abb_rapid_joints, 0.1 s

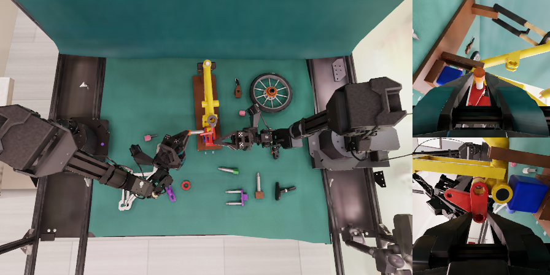R joints -2 26 54 -5 -81 83, -11 -20 108, -7 100 0, 15 1 -99, 19. L joints -29 20 33 79 79 119, 13 80 118, 86 -44 -27, 31 1 95, 15. Camera -150 25 793, 22 -2 -97, 0 -100 2
T_ROB_R: MoveAbsJ [-2.4,26.1,54.3,-5.4,-81.1,82.7], vmax, fine, tool0;
T_ROB_R: g_MoveTo 19.4;
T_ROB_L: MoveAbsJ [-29.3,20.4,33.3,79.0,78.6,118.6], vmax, fine, tool0;
T_ROB_L: g_MoveTo 15.1;

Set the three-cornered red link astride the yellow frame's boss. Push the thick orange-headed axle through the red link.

T_ROB_R: g_MoveTo 0.0;
T_ROB_L: MoveAbsJ [-28.9,20.5,33.1,79.1,78.4,118.6], vmax, fine, tool0;
T_ROB_L: g_MoveTo 0.0;
